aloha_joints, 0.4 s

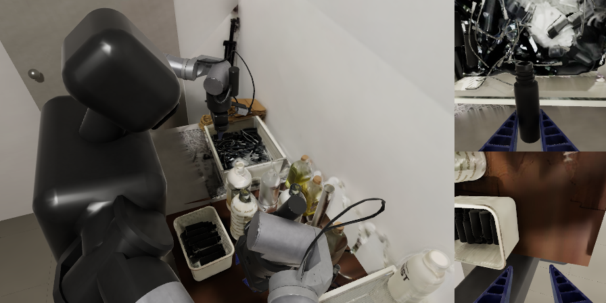R joints -46 -88 44 -135 -98 69 -34, 216 -191 198, -6 30 -95, 0 -95 -30, 39. L joints -49 76 -43 -101 76 86 63, 372 348 161, 7 6 -100, -18 -98 -7, 23. Camera 65 -454 906, 28 66 -70, 92 -39 0
[-0.848, 1.320, -0.742, -1.762, 1.331, 1.503, 1.108, 0.22, -0.807, -1.539, 0.774, -2.358, -1.712, 1.203, -0.597, 0.38]

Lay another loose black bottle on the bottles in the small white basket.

[-0.832, 1.275, -0.749, -2.156, 1.319, 1.570, 0.653, 0.09, -0.807, -1.539, 0.774, -2.358, -1.712, 1.203, -0.597, 0.39]
